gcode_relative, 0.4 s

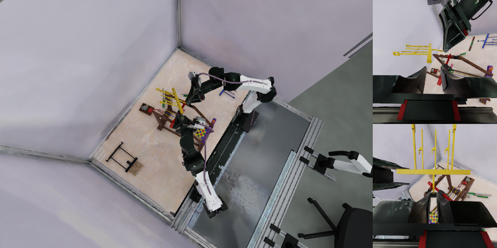R 325 -30 425, 57 80 -20, 72 -60 -35, 15. L 296 71 460, 58 -81 -10, -72 -45 -53, 38. Camera 128 300 1298, 15 -24 -96, -84 -54 1

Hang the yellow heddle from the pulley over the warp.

T1 G91 G1 X-0.2 Y0.2 Z-0.5 A0.0 B0.0 C0.0 S0.0
T2 G91 G1 X4.5 Y-8.1 Z0.9 A-0.2 B-0.6 C0.1 S38.3
